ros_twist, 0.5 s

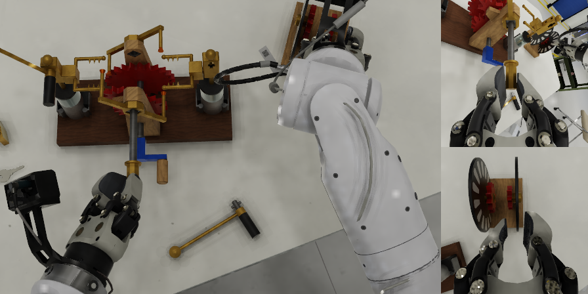R 559 -230 124, 60 -39 -70, -53 -85 2, 22. L 436 102 150, 75 -55 -35, -18 -69 70, 16. Camera 204 50 925, 30 -9 -95, -29 -96 0

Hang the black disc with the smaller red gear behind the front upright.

right_twist: {linear: {x: 0.014, y: -0.009, z: -0.015}, angular: {x: 0.01, y: 0.01, z: 0.00}}
right_gripper: {position: 0.022}
left_twist: {linear: {x: 0.000, y: -0.001, z: -0.001}, angular: {x: 0.00, y: 0.00, z: 0.00}}
left_gripper: {position: 0.000}
